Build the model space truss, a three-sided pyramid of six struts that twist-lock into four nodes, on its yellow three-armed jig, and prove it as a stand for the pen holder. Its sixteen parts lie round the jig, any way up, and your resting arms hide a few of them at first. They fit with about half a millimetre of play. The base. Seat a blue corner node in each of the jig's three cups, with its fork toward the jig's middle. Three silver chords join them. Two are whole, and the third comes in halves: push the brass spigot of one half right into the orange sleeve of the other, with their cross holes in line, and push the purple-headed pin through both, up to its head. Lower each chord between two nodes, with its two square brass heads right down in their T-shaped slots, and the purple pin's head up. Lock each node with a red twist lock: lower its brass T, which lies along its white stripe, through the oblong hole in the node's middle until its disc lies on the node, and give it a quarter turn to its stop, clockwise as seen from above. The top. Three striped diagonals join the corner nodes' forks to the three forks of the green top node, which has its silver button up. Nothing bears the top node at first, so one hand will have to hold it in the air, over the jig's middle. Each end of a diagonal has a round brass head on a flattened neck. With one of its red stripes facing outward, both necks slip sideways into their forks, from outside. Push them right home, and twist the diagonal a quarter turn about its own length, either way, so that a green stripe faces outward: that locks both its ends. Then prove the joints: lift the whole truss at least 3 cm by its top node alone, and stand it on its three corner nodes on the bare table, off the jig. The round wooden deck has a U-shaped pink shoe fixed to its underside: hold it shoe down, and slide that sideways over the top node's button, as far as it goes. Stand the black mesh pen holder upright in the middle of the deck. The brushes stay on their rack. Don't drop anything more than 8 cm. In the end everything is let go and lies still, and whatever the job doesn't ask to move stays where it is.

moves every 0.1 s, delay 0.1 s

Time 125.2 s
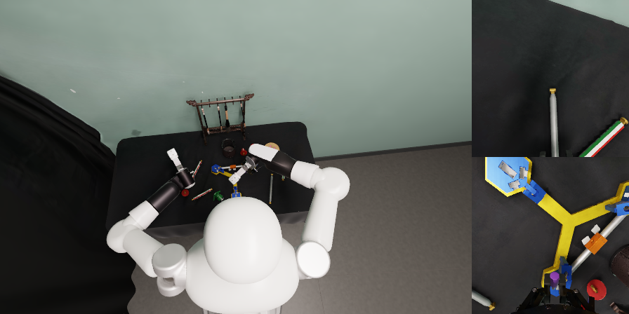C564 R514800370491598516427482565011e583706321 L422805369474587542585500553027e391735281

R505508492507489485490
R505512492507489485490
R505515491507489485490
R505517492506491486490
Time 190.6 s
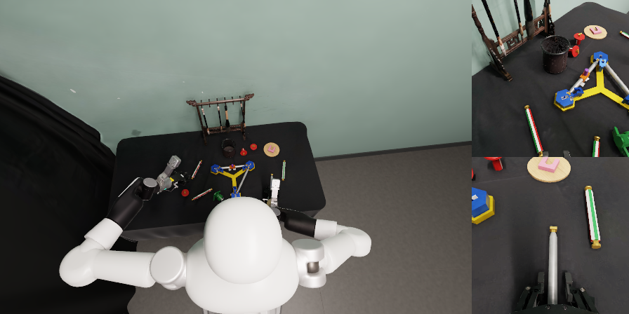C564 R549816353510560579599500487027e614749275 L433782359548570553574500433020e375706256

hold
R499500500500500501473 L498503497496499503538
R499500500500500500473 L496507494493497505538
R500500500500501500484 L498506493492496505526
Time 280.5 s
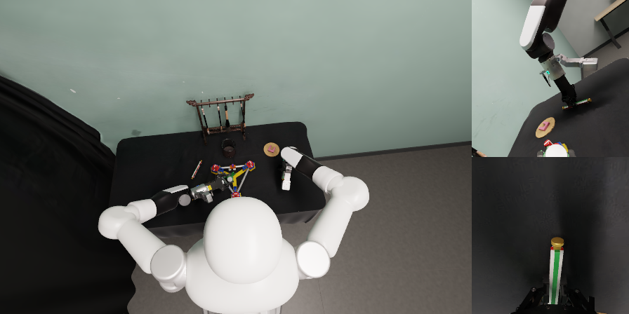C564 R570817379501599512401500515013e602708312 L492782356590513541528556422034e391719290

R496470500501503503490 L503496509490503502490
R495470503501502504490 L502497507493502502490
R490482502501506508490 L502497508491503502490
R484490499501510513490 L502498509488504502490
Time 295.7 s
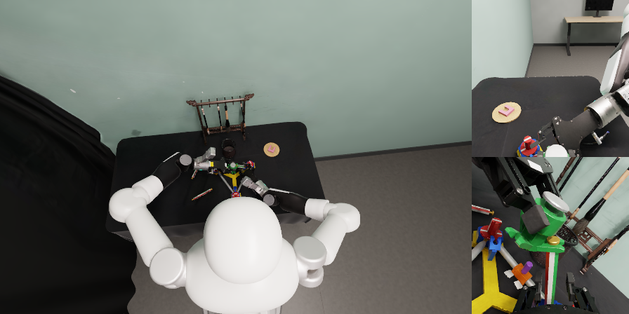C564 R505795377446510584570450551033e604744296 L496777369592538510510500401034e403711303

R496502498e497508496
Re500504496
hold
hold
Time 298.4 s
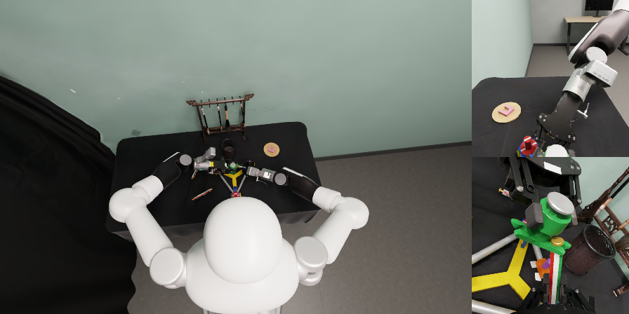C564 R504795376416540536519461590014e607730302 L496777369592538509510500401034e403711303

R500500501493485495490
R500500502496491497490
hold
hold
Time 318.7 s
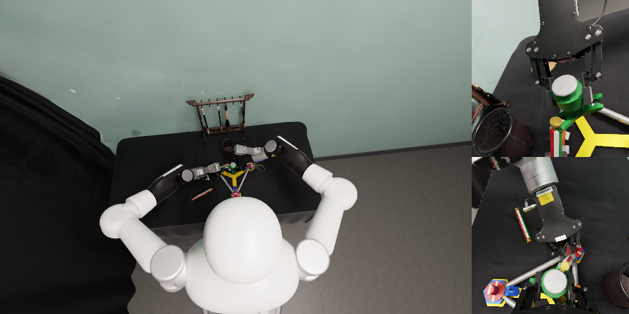C564 R493777369420560493491499600034e595717315 L480794377570556545527537411014e392719291

L502501495
L502502494
L502502496
L503502498
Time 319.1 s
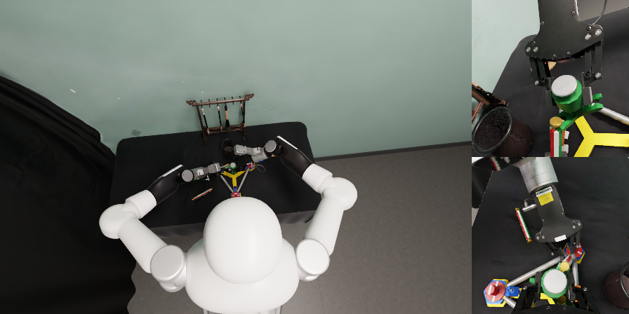C564 R493777368421560493490499600034e595717315 L480794376570556545528537411014e392719291

L503502498
L503502498
L503502497
L503502497
L503502498
L503502498
L503501497
L503501497
L502502497
L502502497
L503502497
L503502498
L502501497
L500500499
L498498501
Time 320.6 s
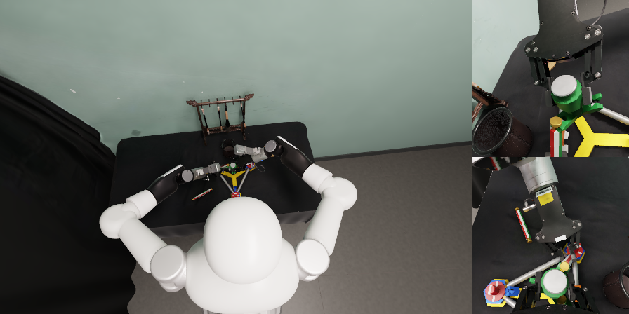C564 R493777368421560493490499600034e595717315 L480794376570556544527536411014e392719291

L497497502499500500490
L497497503
L496497503
L495496504500500500490
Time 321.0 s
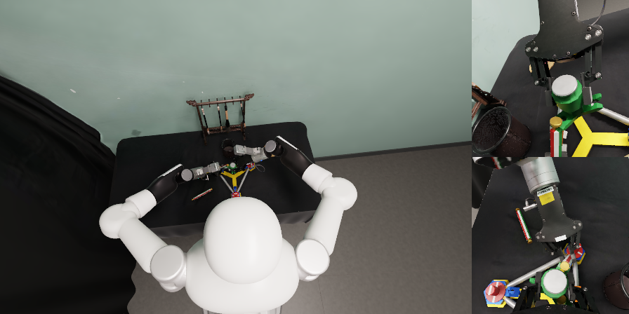C564 R493777368420560493490499600034e595717315 L480794376570557543526535410014e392719291

L496496504
L497497504
L499498502
L499498501
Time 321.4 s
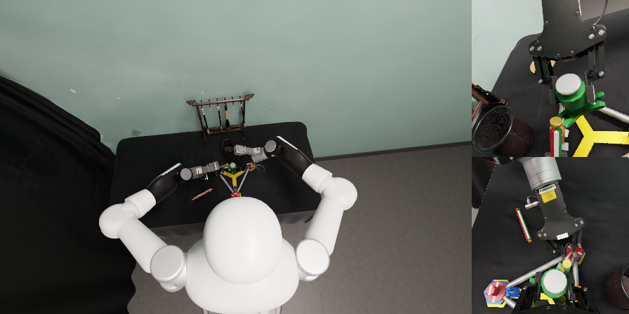C564 R493777368420560493490499600034e595717315 L479794377570557543527535410014e392718291

L499498501
L499498501
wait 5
L499499500501500500490
hold
L499500500
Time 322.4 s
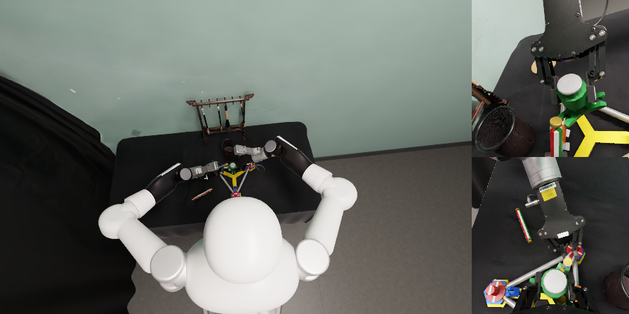C564 R493777368420560493490499600034e595717315 L478793377570556543527536410014e392718291

hold
L500501499
L501501499
L502502498
L503503498
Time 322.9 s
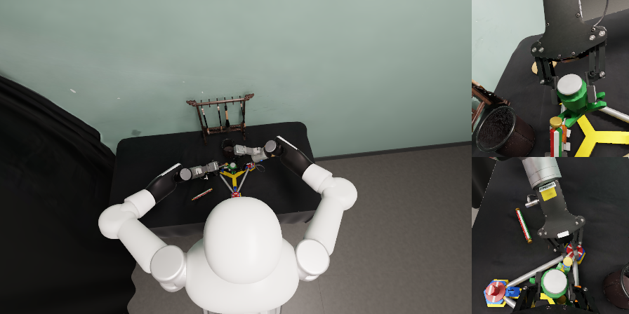C564 R493777368420560493490499600034e595717315 L479793377570556544527536411014e392718291

L504504497
L505505496
L506506495
L506505495
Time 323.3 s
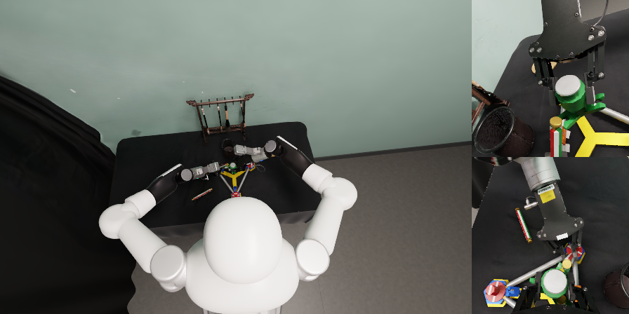C564 R493777368421560493490499600034e595717315 L480794377570556544527536411014e392719291

L504503496
L503502497
L503502498
L503502498
L503501498
L503501498
L503502498
L503501498
L503501498
L503502498
L503501498
L502501498
L502502498
L503501497
L503501497
L503502497
L502502497
L503502498
L503502499
L503501498
L503501497
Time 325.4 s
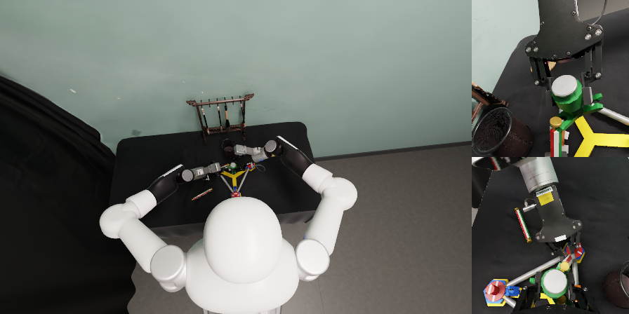C564 R493777369421560493491499600034e595717315 L480794377570556544527536411014e392719291

L503501496
L503501496
L503501497
L502501498
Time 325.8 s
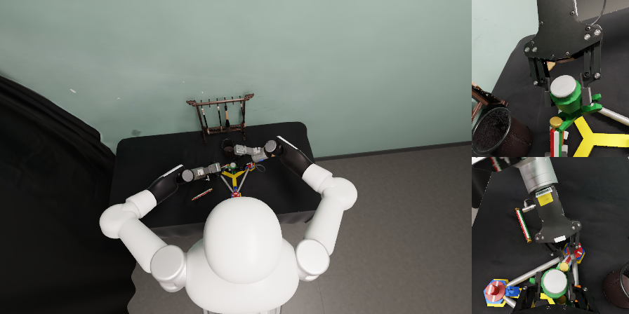C564 R493777368421560493490499600034e595717315 L481795376570556544527536411014e392719291

L502501499
L502501499
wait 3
L502501499
L504502498
L505502498500501499490
L506503497
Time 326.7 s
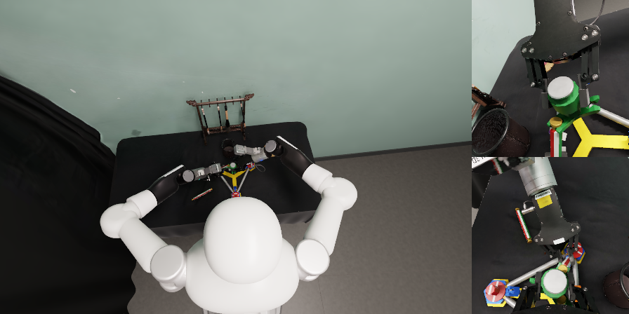C564 R493777368421560493490499600034e595717315 L482796375571556543527536410014e393720291

L503501499
hold
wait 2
L501500500503494499490
L500500501507487497490
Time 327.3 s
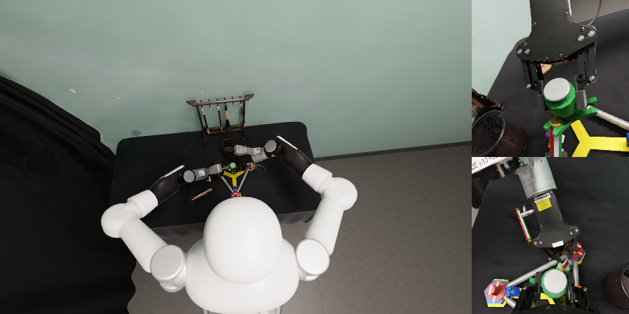C564 R493777369421560493491499600034e595717315 L483796376569555547530538412014e393721291

L500500499508485496490
L500500498507485496490
L500500498507486496490
L500500498507486496490
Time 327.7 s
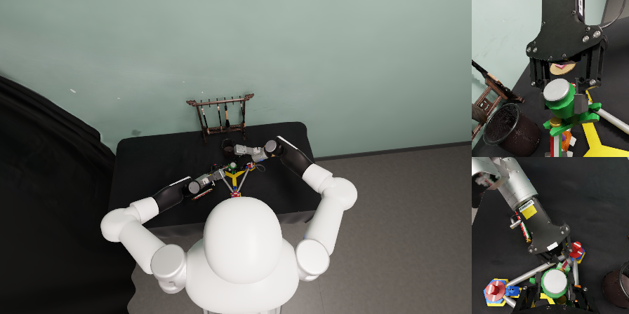C564 R493777369421560493491499600034e595717315 L482796376559544568551545427014e392726288

L500500499507485496490
L500500499507485495490
L501500499508486496490
L501500499508486496490
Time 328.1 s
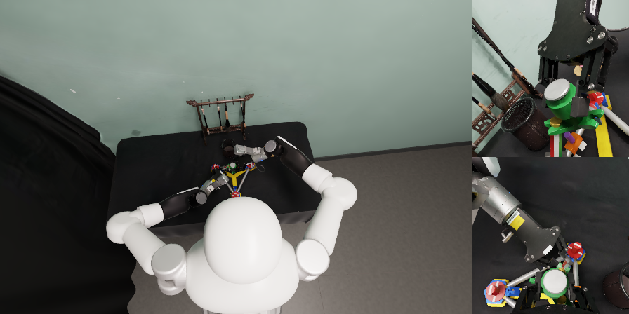C564 R493777368421560493490499600034e595717315 L482796376542530586570549448014e396734287

L501500499507485496490
L501500500507485496490
L501500500505492498490e511518496
Le503508496
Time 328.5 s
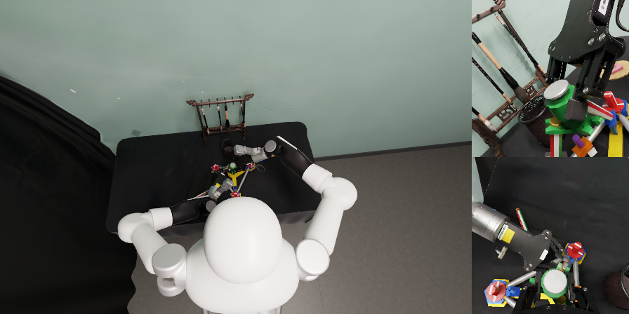C564 R493777368421560492490499600034e595717315 L482795376529522593579550464014e400741287

hold
hold
hold
L501500501500500500521
L501500501500500500521
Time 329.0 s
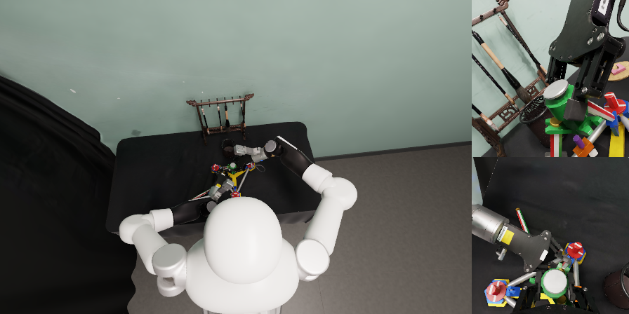C564 R493777368420560493490499600034e595717315 L483795375529521593579550464023e401742286

L499500501500500500517
L496501501
L496500501
L497500501
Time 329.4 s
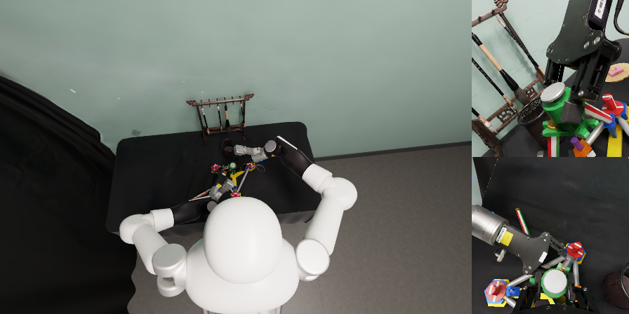C564 R493777368420560493490499600034e595717315 L483795375529521593579550464033e400742286

L498500501
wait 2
L499500500497506502500
L499501500494513504500
L496498501493514505500
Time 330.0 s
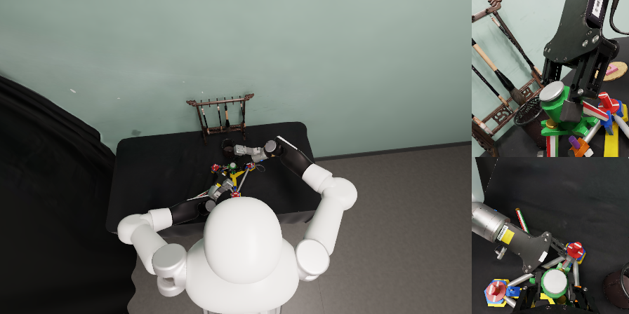C564 R493777368420560493490499600034e595717315 L483796375539529587572550451033e397737286

L497497501493514505500
L498497501493515504500
L498498502493515504500
L496499504494514505500
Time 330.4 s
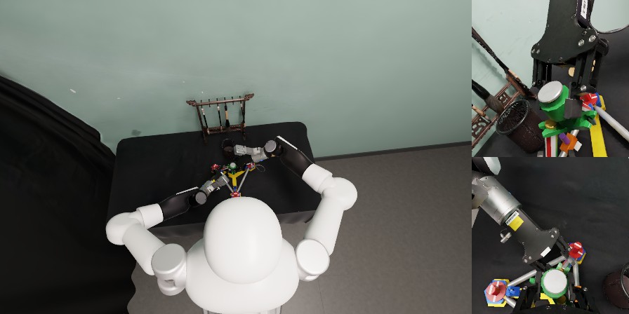C564 R493777368420560493490499600034e595717315 L483796375554539574558547433033e392730286

L497498503493514505500
L497499502493514504500
L497497504494514504500
L497500503493514505500
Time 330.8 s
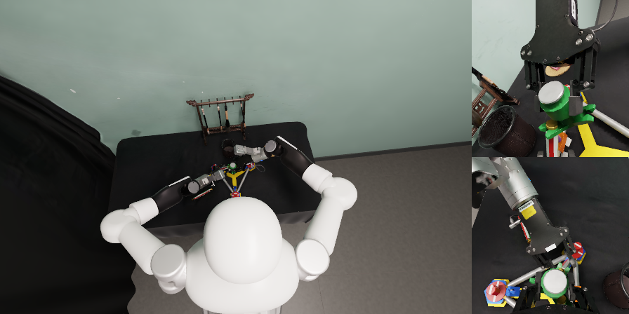C564 R493777368420560493490499600034e595717315 L483796374567552553536540416033e392723289

L499498504493514504500
L500498503497508502500
L499499503
hold
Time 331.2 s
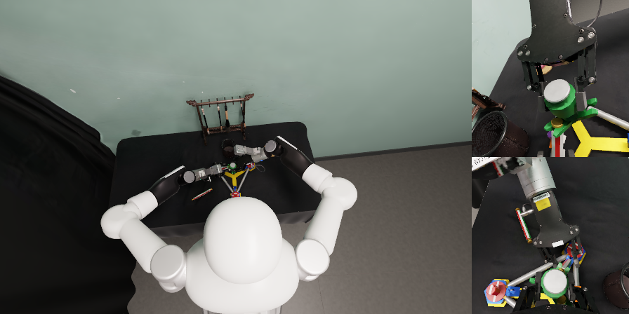C564 R493777368420560493490499600034e595717315 L482795375570555544527537411033e393721291

hold
hold
L500501500500500501467
L500501500500500500467
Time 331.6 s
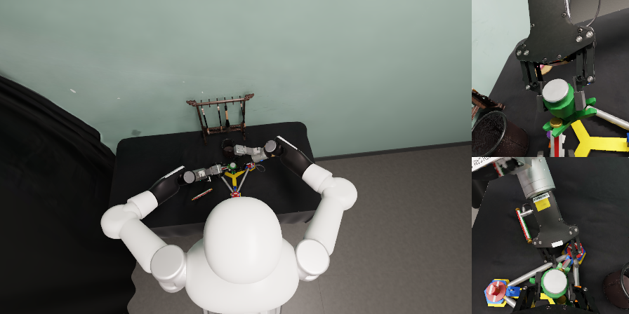C564 R493777368420560493490499600034e595717315 L482796375570556544527537411017e393721291

L501500500500500500479
L501500500500500500487
L501500500500500500487
L501499500500500500487
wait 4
L500500500503494498490
L500500500506487496490
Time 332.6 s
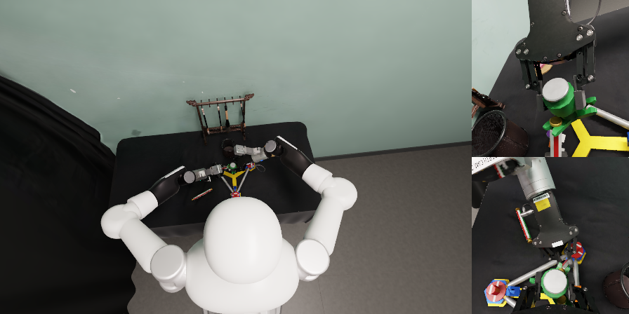C564 R493777369421560493491499600034e595717315 L482796376568553551533540414013e392722290

L500500498507485496490
L500500498508485496490
L500500498508486496490
L500500498507486495490
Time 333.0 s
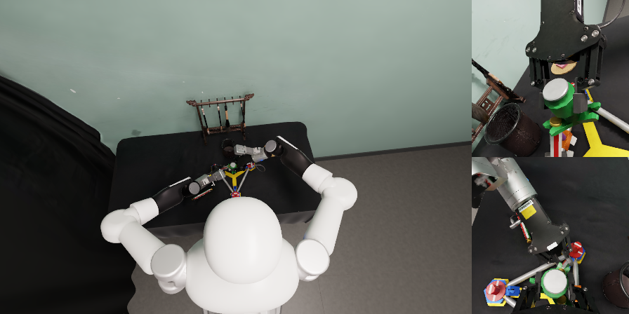C564 R493777368420560493490499600034e595717315 L482796376557542571553547430013e392727287

L501500498507485495490
L501501499507485496490
L501501499507485496490
L501501499508485495490
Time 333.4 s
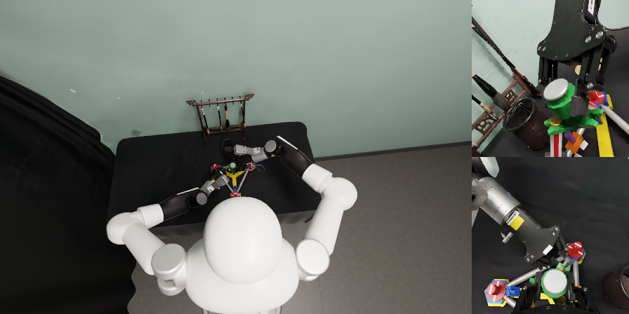C564 R493777368420560493490499600034e595717315 L482795376543532585568550447013e395734286

L501501499508485495490
L501501499507486496490
L502501499504492498490
L502501499e504509496
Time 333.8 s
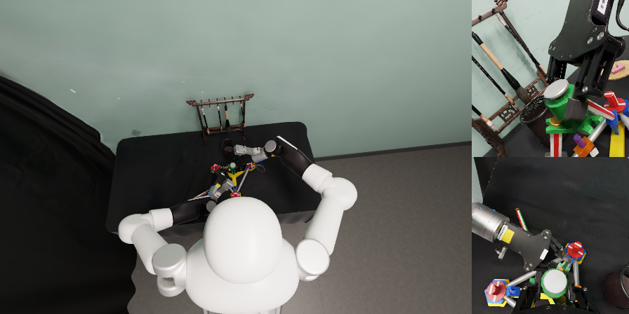C564 R493777368421560493490499600034e595717315 L482795376527521594579551466013e400742286

Le500504496
hold
hold
hold
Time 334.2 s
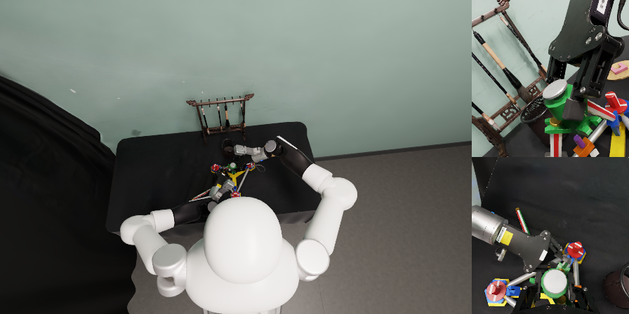C564 R493777368421560493490499600034e595717315 L482795376527521594579551466014e401744286

L500500500500500500517
L500500500500500500517
L500500500500500500514
hold
hold
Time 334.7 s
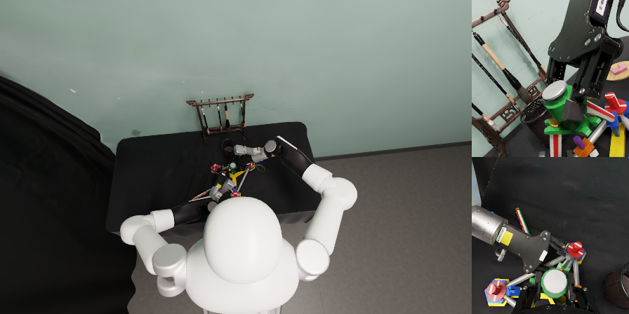C564 R493777368421560493490499600034e595717315 L482795376527521594579551466029e400743285

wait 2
L498493487
L496486474
L495487473499501500500
L488497477491503503500
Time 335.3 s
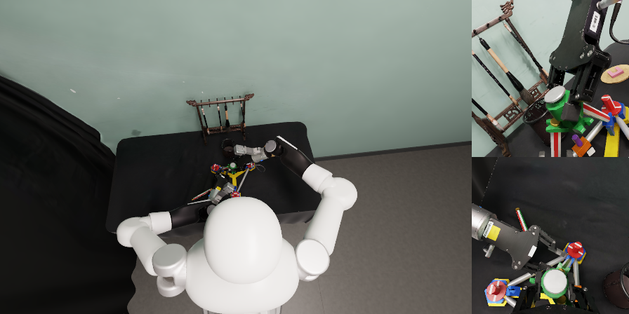C564 R493777368421560493490499600034e595717315 L482791368528521594579550465029e396740282

L480504480484504506500
L475504485483504506500
L475504488484504506500
L474504490484504507500
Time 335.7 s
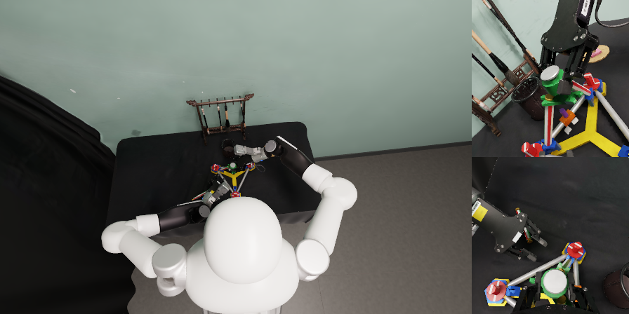C564 R493777368421560493490499600034e595717315 L473795358532550580571544445029e387730277

L475503491483504506500
L476503491484504506500
L475503491484504506500
L475504490484504506500
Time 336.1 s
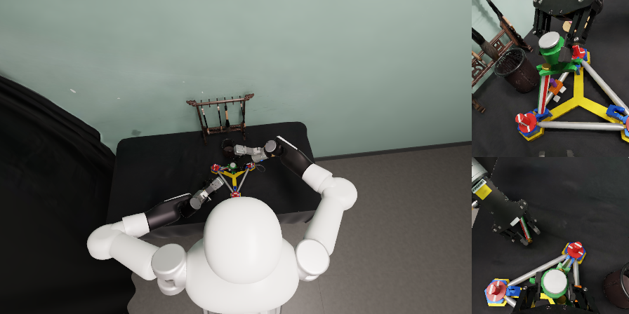C564 R493777368421560493490499600034e595717315 L464799352532572561563532429029e382721273

L475503492484503507500
L475505492484503507500
L476504493484504506500
L476504493485503506500
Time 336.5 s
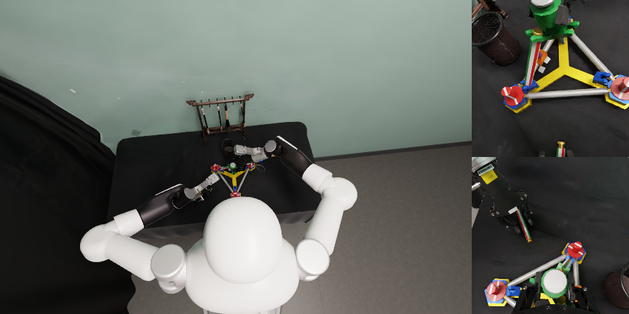C564 R493777368421560493490499600034e595717315 L457801347530586541556518420029e381716273

L479504495488502505500e501496504
L485503496490502504500
L491502499495501502500
L493501500496501502500
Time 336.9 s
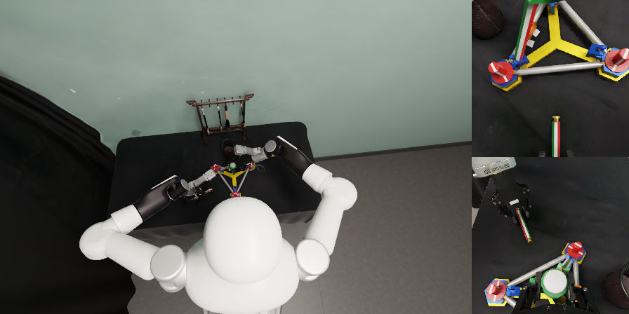C564 R493777368421560493490499600034e595717315 L451802344526593527553510416029e381714275

L491503496494501503500
L491502499495501503500
L492502498495501502500
L492502498495501502500
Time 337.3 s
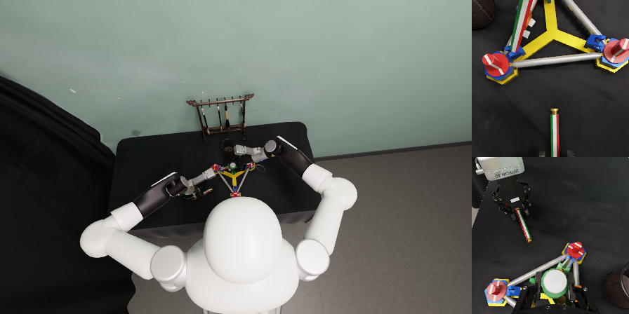C564 R493777368421560493490499600034e595717315 L448804342524595517551503414029e382713277

L492503498496501502500
L493502498496501502500
L495501499
L498500502
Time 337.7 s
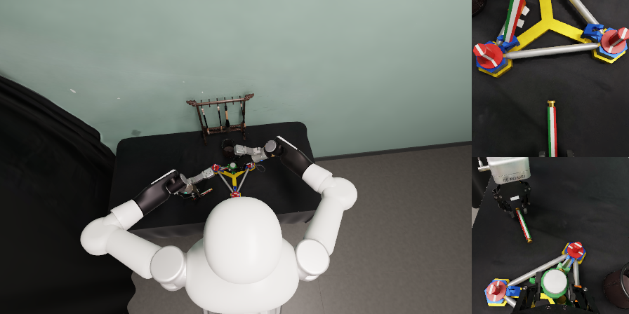C564 R493777368421560493490499600034e595717315 L446804341523597513550500413029e383712278

L498501501
L498501500
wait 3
L501510502
L503518503
L506521500
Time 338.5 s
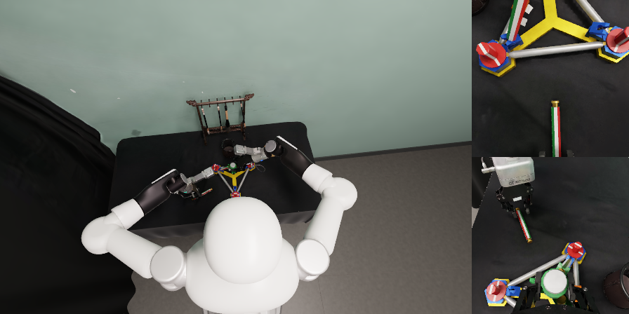C564 R493777368421560493490499600034e595717315 L446808342522597514550501413029e383713279

L505517499
L504513499
L503509499
L503508499
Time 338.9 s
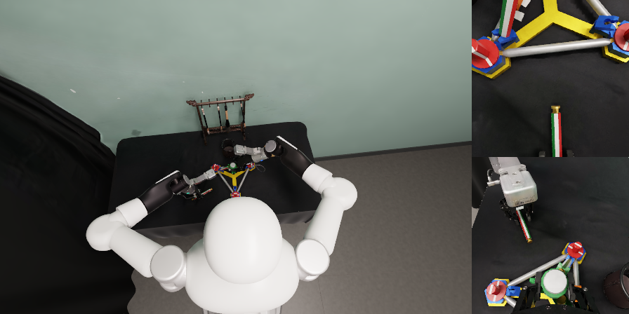C564 R493777368421560493490499600034e595717315 L447813343522597513550501413029e385716282

L503508500
L503508499
L503508499
L503508499
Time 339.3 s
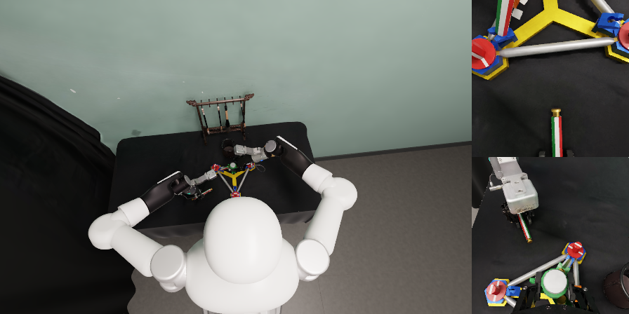C564 R493777368421560493490499600034e595717315 L448816343522597513550501413029e386717283

L502506499
L502503499
hold
hold
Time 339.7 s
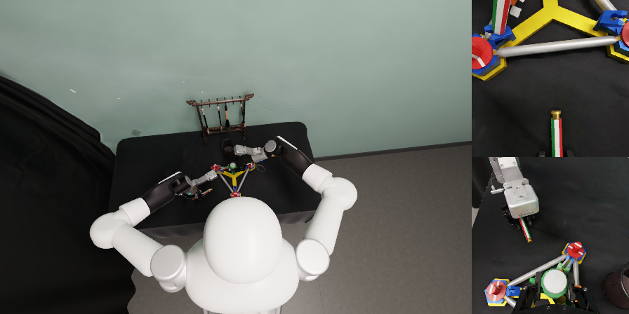C564 R493777368421560493490499600034e595717315 L449817343522597513550500413029e386718283

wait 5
L500500500500500500471
L500500500500500500471
L500500500500500500483
L500500500500500500487
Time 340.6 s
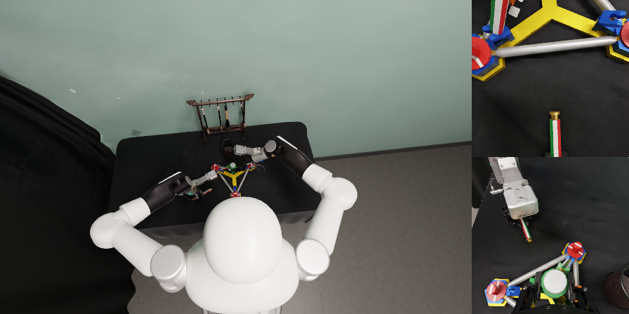C564 R493777368421560493490499600034e595717315 L449817343522597513550500413014e386717283

L500500500500500500487
L500500500500500500487
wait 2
L502482500501499498490
L505464501502498496490
L512467505506495491490
L518480505508493486490
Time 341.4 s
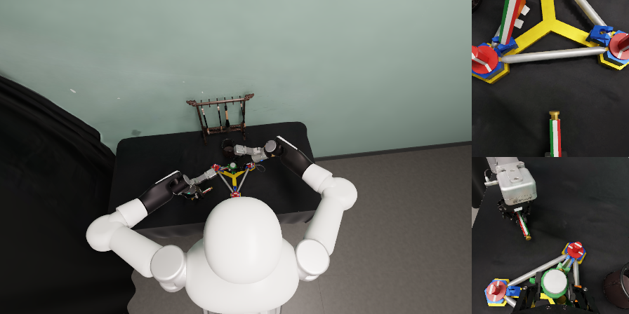C564 R493777368421560493490499600034e595717315 L452807344528594518553500415014e384716279

L518490500507492485490
L517491501507492485490
L518491501507493485490
L518491500506492486490
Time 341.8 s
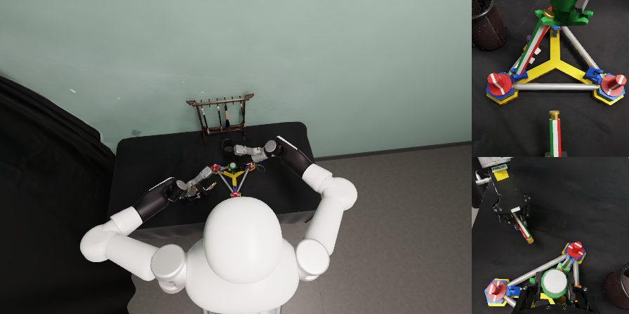C564 R493777368421560493490499600034e595717315 L461803346547581535563496423014e380717271

L518491500506492486490
L519491500507493485490
L518492500507493485490
L518492500506492485490
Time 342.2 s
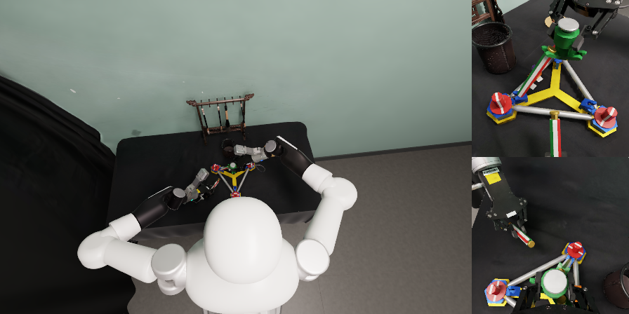C564 R493777368421560493490499600034e595717315 L468799348558566548570491429014e379719267

L519492500506492485490
L520492500506493486490
L521493499506493486490
L521493498506493485490
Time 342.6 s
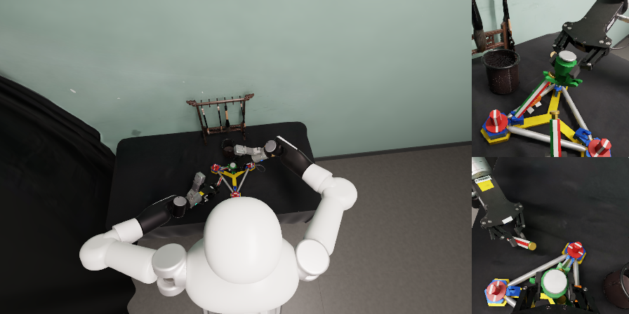C564 R493777368421560493490499600034e595717315 L476794350564544563576481437014e381725266

L521494498506493485490
L520494500507493485490
L521494499507493485490
L519495499505494486490
